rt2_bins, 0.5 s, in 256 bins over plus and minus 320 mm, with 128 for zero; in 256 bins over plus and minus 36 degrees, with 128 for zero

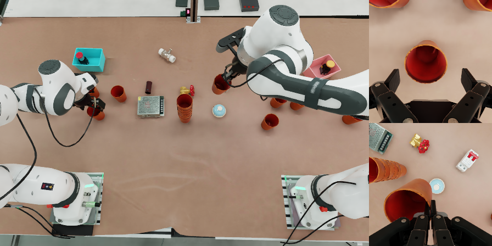R 399 -129 310, 10 20 -98, 58 -81 -11, 5. L 356 478 100, -1 0 -100, -9 -100 1, 88. Camera -39 29 1061, 32 2 -95, 1 -100 -1

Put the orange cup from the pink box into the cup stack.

0 117 161 128 131 125 149 255 128 128 128 128 128 128 0
